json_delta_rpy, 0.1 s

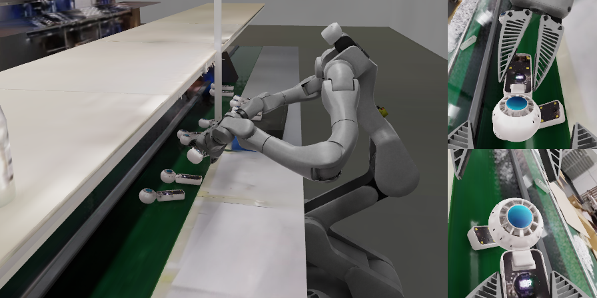R 522 -40 145, 62 67 -40, 66 -18 73, 47. L 487 78 182, 41 -73 -55, -80 1 -60, 98. Camera 175 1777 828, 12 -93 -34, -99 -13 0

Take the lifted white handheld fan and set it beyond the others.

{"right": {"grip": 0.33}, "left": {"position": {"x": 6.3, "y": -9.7, "z": -7.2}, "rotation": {"roll": 0.1, "pitch": 0.1, "yaw": -0.1}, "grip": 0.82}}
